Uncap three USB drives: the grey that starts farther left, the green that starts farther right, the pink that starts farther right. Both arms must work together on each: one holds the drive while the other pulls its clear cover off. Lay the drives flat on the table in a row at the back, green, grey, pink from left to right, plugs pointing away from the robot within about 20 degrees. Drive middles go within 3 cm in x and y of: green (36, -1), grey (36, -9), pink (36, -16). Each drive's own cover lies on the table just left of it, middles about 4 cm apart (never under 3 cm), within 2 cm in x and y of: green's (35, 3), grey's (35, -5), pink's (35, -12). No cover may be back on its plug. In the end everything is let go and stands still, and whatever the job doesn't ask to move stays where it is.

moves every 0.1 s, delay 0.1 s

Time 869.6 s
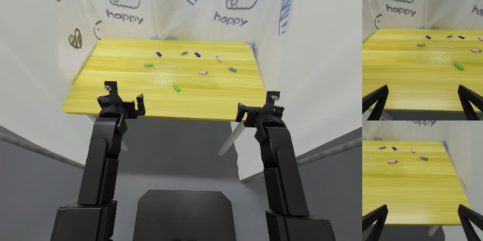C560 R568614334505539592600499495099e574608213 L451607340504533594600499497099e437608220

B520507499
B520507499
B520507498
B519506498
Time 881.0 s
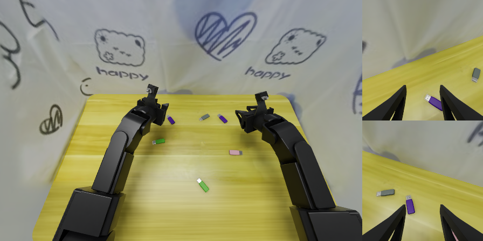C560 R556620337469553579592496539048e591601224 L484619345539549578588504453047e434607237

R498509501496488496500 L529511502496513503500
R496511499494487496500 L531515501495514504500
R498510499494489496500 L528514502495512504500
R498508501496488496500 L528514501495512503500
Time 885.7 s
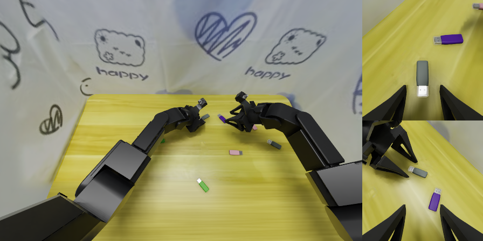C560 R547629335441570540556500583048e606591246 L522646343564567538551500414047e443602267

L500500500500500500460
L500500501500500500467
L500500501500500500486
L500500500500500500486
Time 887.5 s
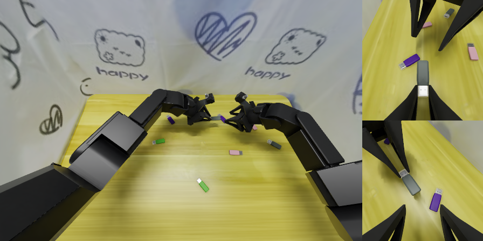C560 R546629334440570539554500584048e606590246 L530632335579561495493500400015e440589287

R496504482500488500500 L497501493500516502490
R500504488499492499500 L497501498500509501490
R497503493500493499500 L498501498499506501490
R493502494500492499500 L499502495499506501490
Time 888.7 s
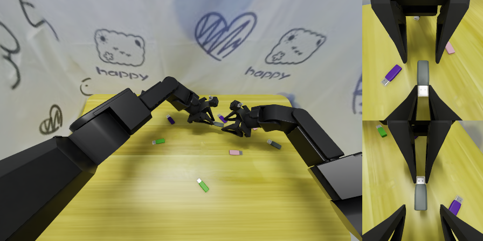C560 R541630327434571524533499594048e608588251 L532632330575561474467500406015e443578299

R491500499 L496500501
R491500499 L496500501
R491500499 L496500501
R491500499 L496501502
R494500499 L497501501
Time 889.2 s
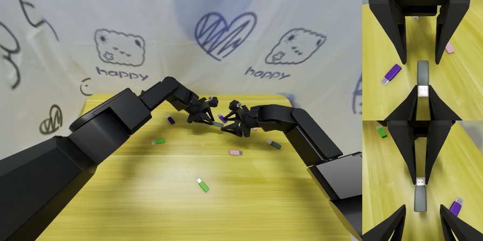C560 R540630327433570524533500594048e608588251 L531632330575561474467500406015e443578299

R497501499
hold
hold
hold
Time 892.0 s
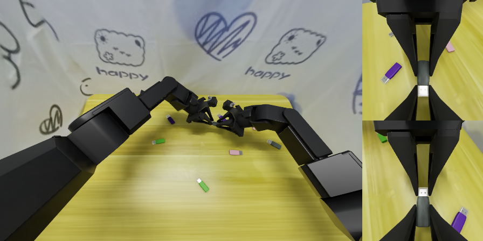C560 R535631328433570523533500594018e604590252 L531632330575561474467500406015e442578299

R500500500500500500483
L499500501
L498500501
L492501503
L488501504
L476502510500496502490
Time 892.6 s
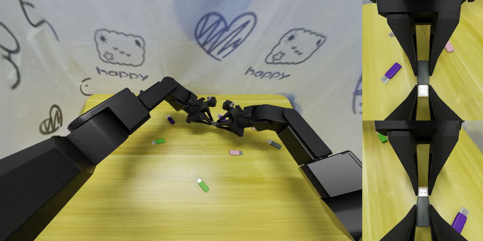C560 R535631328432570523532500595018e604590252 L530632330575560474467500406015e440578299

R503500501 L466503516500492504490
R501499505500502500490 L464502520500485504490
R500500509500504500490 L472500520500480503490
R497500513501509501490 L479500515499480501490e479515477
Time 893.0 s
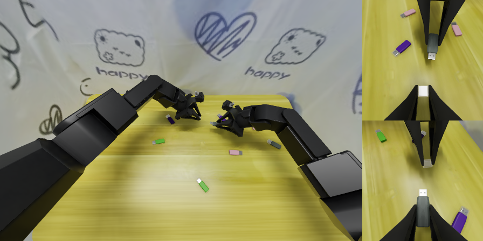C560 R536632329433571524534500594018e603591252 L517633337573566485481499402015e433579296

R494499516501514502490 L479500517500481502490e482511481
R490498515501517503490 L475499522501482504490
R489500512501518502490 L478496522501480502490
R486498513502518503490 L481499517500483502490
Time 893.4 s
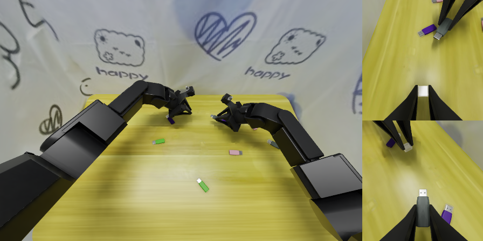C560 R536634338443571541558499582018e597595250 L507635348569571510514500401015e426584288

R486495515503518504490 L485498513500486501490
R488495515502518504490 L488498513500490500490
R489497515502519503490 L492497509500495499490
R489498515502519503490 L494499506
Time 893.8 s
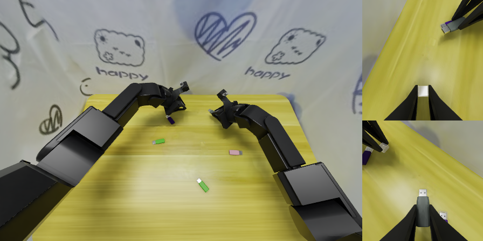C560 R535635346457570558579497562018e586601247 L503634352566572518527500404015e424586285

R487498514502518504490 L496498504
R489500514502519503490 L497498503
R491503515501520503490 L498498503
R490508513500519504490 L498498503
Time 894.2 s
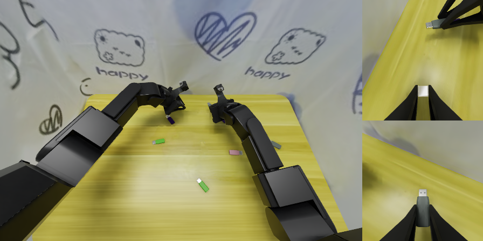C560 R532634352472567569591497540018e574605247 L502634352566573519527500404015e424586285

R491513512500519503490 L498498503
R494515510500517502490 L499499502
R493517506499514503490
R496514506499512502490
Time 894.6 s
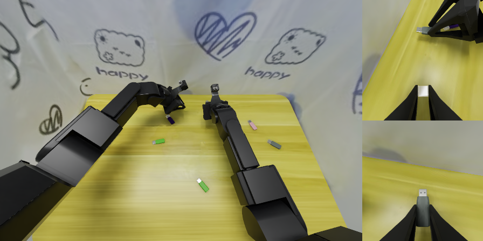C560 R530639357489565575599499515018e561607247 L502634352566572519528500404015e424586285

R497508504499507501490e496498508
R497507501e506498507
R497506501
R508510500
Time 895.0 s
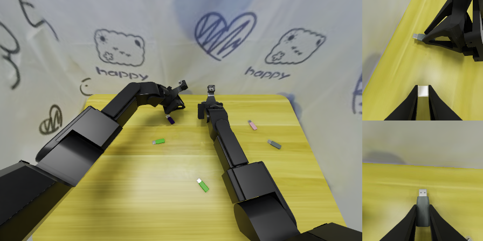C560 R527642359494565576600501507018e557607250 L502634353566572519528500404015e424586285

R509511499
R507509500
R507507500e512498504
R506505500e513498505
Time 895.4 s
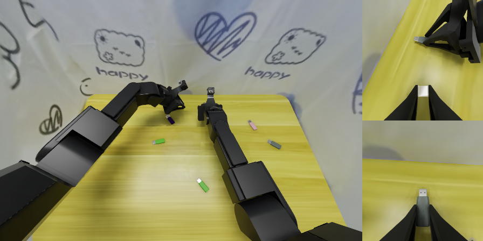C560 R528645358495565575600501506018e557607250 L502634353566572519528500404015e424586285

R507503501
R506502501
R505502500
R505501501
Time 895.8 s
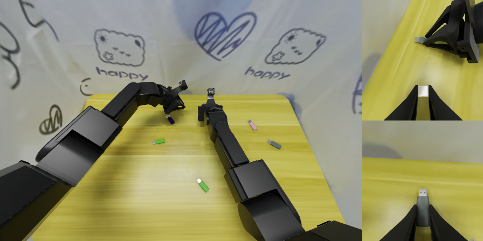C560 R528645358495565575600500506018e560606251 L502634353566572519528500404015e424586285

R505501500
R505501500
R503500500
hold
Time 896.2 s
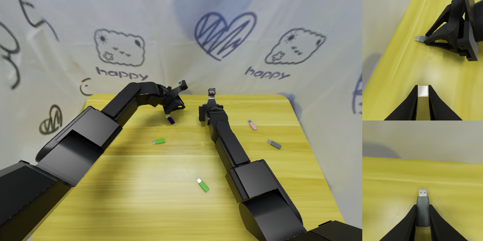C560 R529646358495566575600500506018e560606251 L502634353566572519528500404015e424586285

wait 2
R500500500500500501517
R500500500500500501517
R501500500500500500514
hold
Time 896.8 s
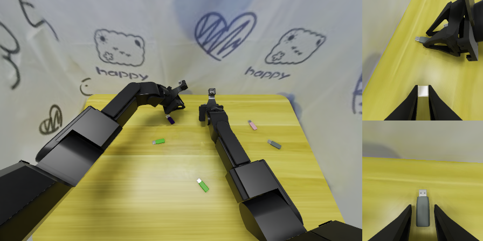C560 R529646358495566575600501506033e560606251 L502634353566572519528500404015e424586285

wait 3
R501497500
R501495500
R500487499
R499478499
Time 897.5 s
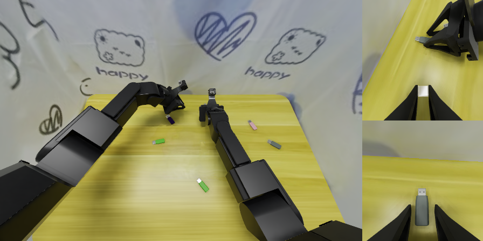C560 R530645358495567574600500506033e561606250 L502634353566572519528500404015e424586285

R497472488501497500500 L504500501
R496473475500495499500e518502483 L508500502
R496477467500493499500e521502477 L511500502
R494483465499492499500 L523500504
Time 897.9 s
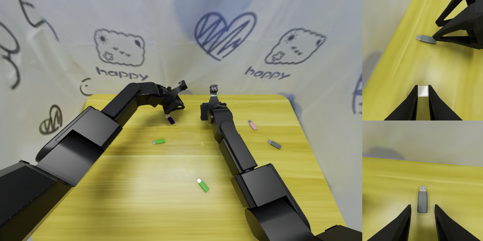C560 R530638353493568573599499510033e564607247 L501635353566573520529499404015e425586285

R493483465500493500500 L532500507
R491486462499491501500 L536500508
R494490473499494500500 L526501504
R496491474500495500500 L523508502
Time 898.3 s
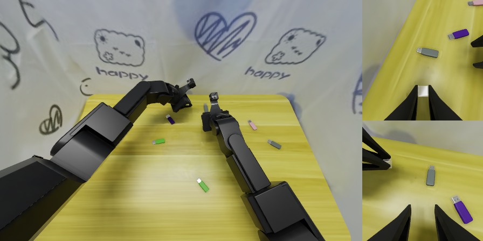C560 R528634338487572569598498521033e571607236 L512635356567572520530499405015e433585289

R492492467499493500500 L524515504
R493493460498492500500 L531517504
R495496470498494500500 L524511502
R495493473499494500500 L512510500
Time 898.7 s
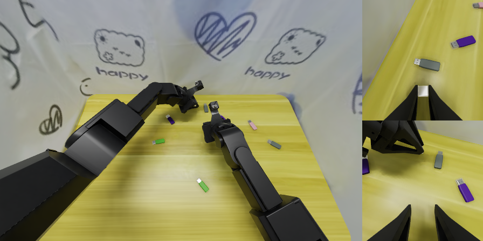C560 R527634326482574565596497529033e576607228 L520640358567572520530499404015e439584292

R493493467498493500500 L503511500
R493494460498492500500 L502512498
R494498469498494501500 L506507498
R494496472498494501500 L507502499
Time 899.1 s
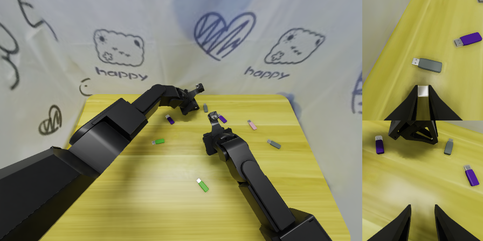C560 R525633315478576561593497537033e580605222 L519645358566572520530499405015e441584294

R494495467498493500500 L507500500
R493494461498492500500 L506500500
R494498468498494500500 L506500499
R494497472498494500500 L507499498
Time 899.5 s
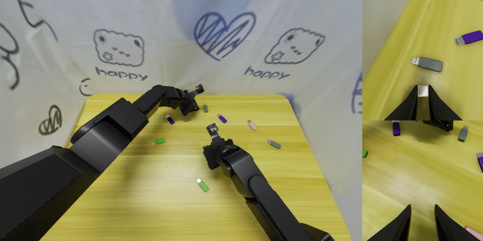C560 R523633302473579555589498546033e584603214 L519646358566572520530499405015e442583294

R494496467498493500500 L507498499
R494496460498492500500 L508498498
R495499468497494500500 L506497499
R494498471498494500500 L502498500
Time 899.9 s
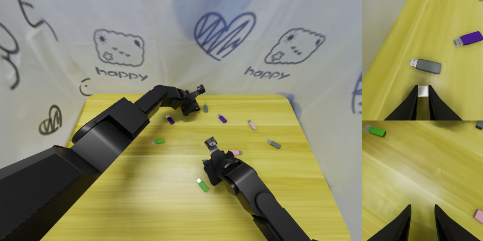C560 R522634289470582549584499554033e588600207 L521646357566572519529499404015e443583294

R494498470499494500500
R495499465498493500500
R495501470497494500500
R496500481499497500500
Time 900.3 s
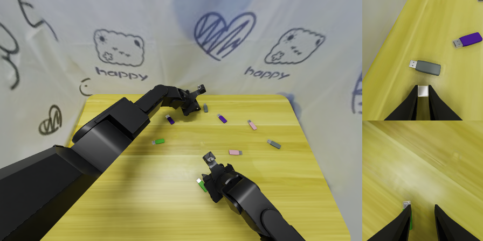C560 R521635280467583545580499560033e591597202 L521645358566572520529499404015e443583294

R496501484500498501500e499496487
R495503482
R498504485498499500500
R498502491
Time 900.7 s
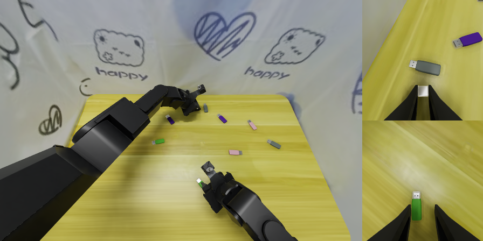C560 R520637274466583543578500562033e592595198 L521645358566572520529499404015e443583294

R498502492500499500500
R498505492
R498507493
R499510495
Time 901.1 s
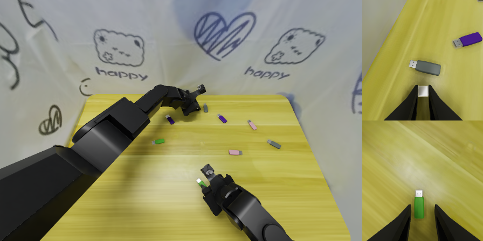C560 R519637273465583544578499563033e592595197 L521645358566572520529499404015e443583294

R499509495
R499506495
R499503496
R499503496
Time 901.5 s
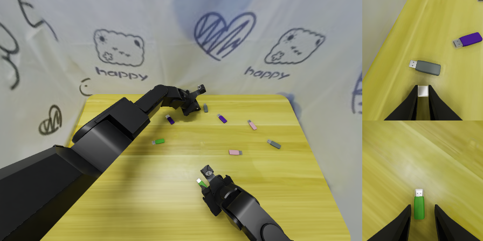C560 R519639273465583544578499563033e592595197 L521645358566572520529499404015e443583294

R499503496
R499502496
R499501497
hold
hold
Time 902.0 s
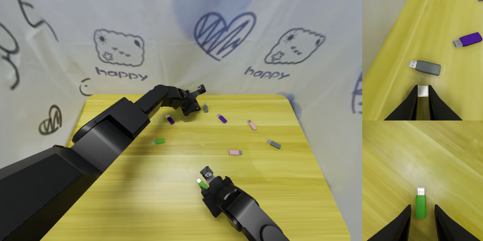C560 R519639272465583543578500563033e592595197 L521645358566572520529499404015e443583294

hold
R499503499499500500516 L500500500501500500514
R499506498499499500516 L500500500501500500514
R499509498500499501508 L501501499500500500512
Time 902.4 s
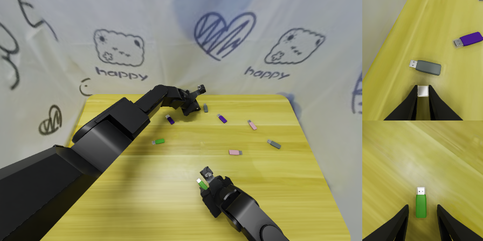C560 R519640271466584542577500563047e592595197 L521646358566573520529500404025e443583294

R499510499 L502500499
R501511498
R500508499
R500507500
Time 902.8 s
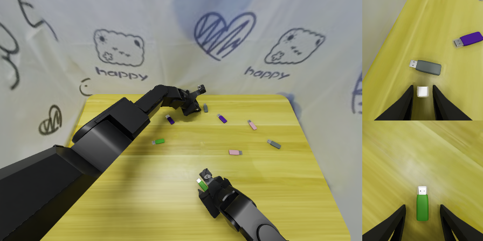C560 R519644271465583543577500564048e592595197 L521646358566572520529500404027e443583294

R500507501
R500507501
R499504501
R499502502
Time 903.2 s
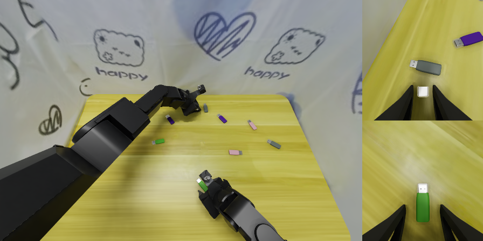C560 R519647270465584542577500564048e592595197 L521646358566572520529500404027e443583295

R498501502
R499501502
R499501501
hold
R499501501
R499501502
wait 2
R500501500500500500460
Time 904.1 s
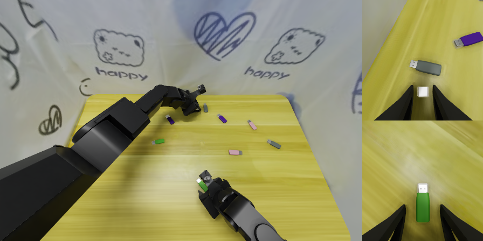C560 R519647271465583542577500564048e592595197 L521645358566572520529500404027e443583294

R500501500499500500460
R500501500499500499467
R500501500500500499483
R501501500500500500484
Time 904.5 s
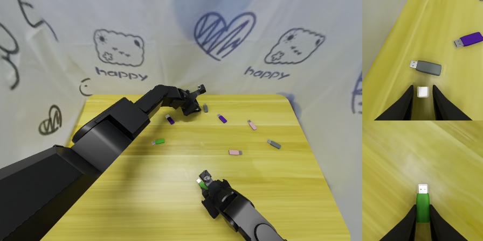C560 R519646271465583542577500564018e592595197 L521645358566572520529500404027e443583294

R501501500500500500484
R501499500 L500493500
R500497500 L500487500
R500487502 L500477488501506497500
R500478503500499501490 L493473477500511496500
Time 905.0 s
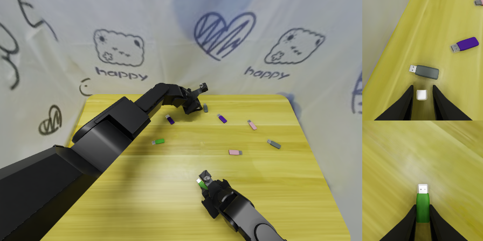C560 R519646270466585541577500564018e593595199 L523640356568572517525500403027e441583294

R501471519503493504490 L486482472500513497500
R504467533506488506490 L487488472501513497500
R513468545510489504490 L491491472500512497500
R513474544509490504490 L492494469500512497500
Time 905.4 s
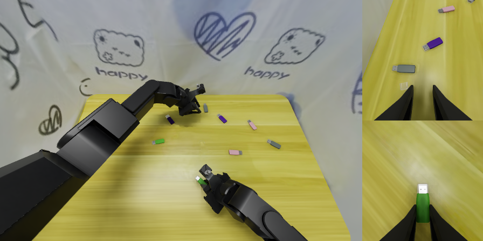C560 R520640277456582536567504574017e598594207 L519633345573568504506499400027e433584291

R509480540507488505490 L491498466500513498500
R512484543507489504490 L491499465500513498500
R517491544506490502490 L492499466500513498500
R515494541505489502490 L493499465500513498500
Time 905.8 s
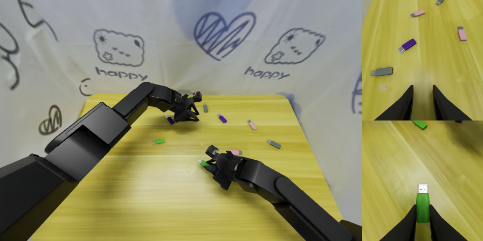C560 R522634290443576531552504585017e606592223 L516630332575565490487499401027e428584288

R514496539505490502490 L494500468500512498500
R511497526503495501490 L494503479499507500500
R509499517502496500490 L497504482499506500500
R504497512502494502490 L500502480499507499500
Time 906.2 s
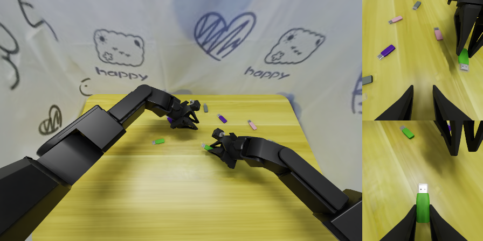C560 R525634301437573528542502591017e610589235 L515629324576562480475500403027e425584287

R506497517502495501490 L500504479500507500500
R507495518502496501490 L500504482500506500500
R505496512502496501490 L498504485499505500500e494496502
R504497507 L498504489499503500500e493494503
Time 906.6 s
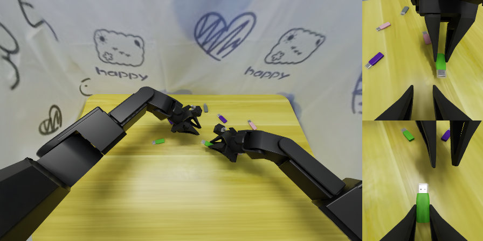C560 R526634307434571525536501593017e611588240 L517629317575561474467500406027e425585287

R504497506 L497506493
R503495506 L502501499
R503495507501498501490 L505500499
R502494508 L507500497
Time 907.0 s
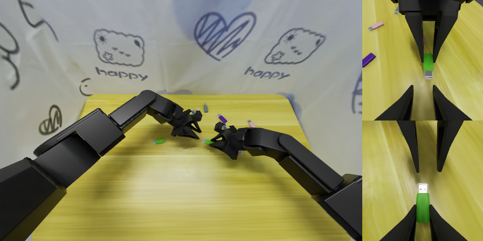C560 R527634309434571524535501594017e611588242 L517631315574561473466500406027e424584287

R503496507 L506500497
R502496502 L506500496e502497504
R501495500 L505500496e501497504
R500494500 L502499497
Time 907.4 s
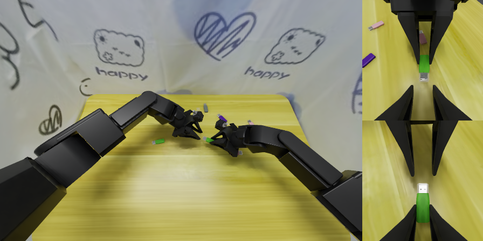C560 R528634310434571524535501594017e611587244 L518632314574562473466499406027e424584287

R500494500 L501498501
R500494500 L500498502
R500495500
R499495500
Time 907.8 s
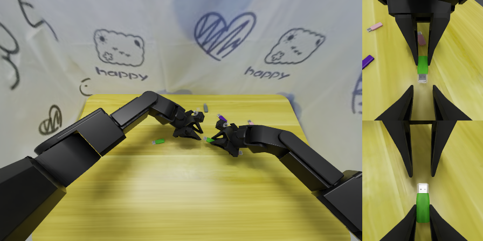C560 R529634310434571524535501594017e611587244 L518631314574562473466500406027e424584288

R498495500
R498496500
R499498500
hold
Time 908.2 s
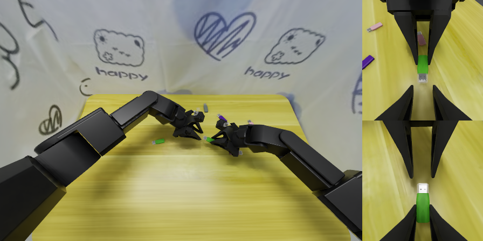C560 R528633310434571524535501594017e612587244 L518631314574562473466500406027e424583288

hold
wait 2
L503500499500500500521
L505500499500500500521
L507500498500500500511
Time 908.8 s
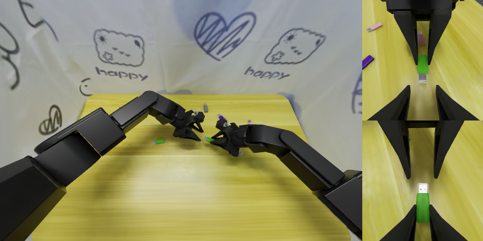C560 R528633310433571524535501594017e612587244 L518631314574562473466500406046e425584288

L510500497
L512499495
L510499495
L507500495
